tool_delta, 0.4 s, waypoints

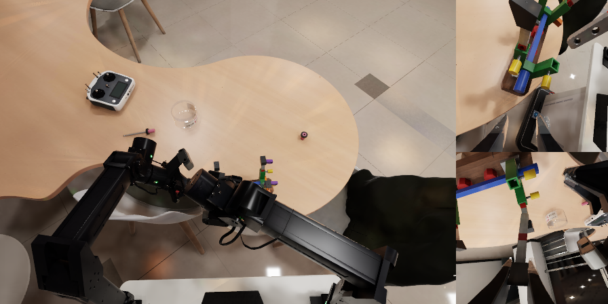R -22 632 266, -10 74 67, -96 -24 12, 16. L -119 746 280, 73 69 0, 36 -39 -85, 30. Camera 877, -1 88 48, 100 1 0

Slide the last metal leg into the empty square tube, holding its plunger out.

R534495509502498462485 L515515508467520503501
